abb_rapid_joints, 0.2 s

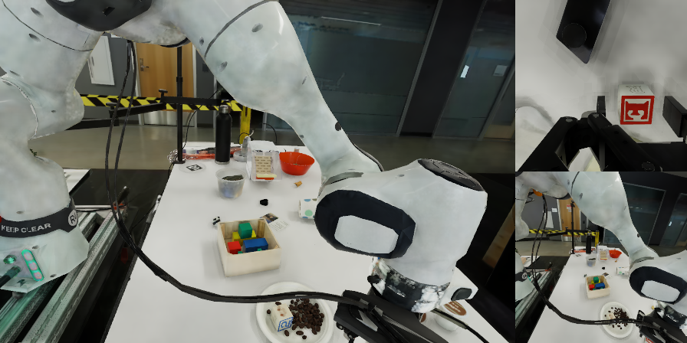R joints -21 41 -5 -97 5 138 -72, 612 -285 26, 0 0 -100, -71 71 1, 60. Camera 351 -505 463, 18 90 -40, 98 -16 9
MoveAbsJ [-20.8,40.6,-4.6,-97.0,5.1,138.5,-72.2], vmax, fine, tool0;
g_MoveTo 59.7;

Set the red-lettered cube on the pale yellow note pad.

g_MoveTo 20.0;
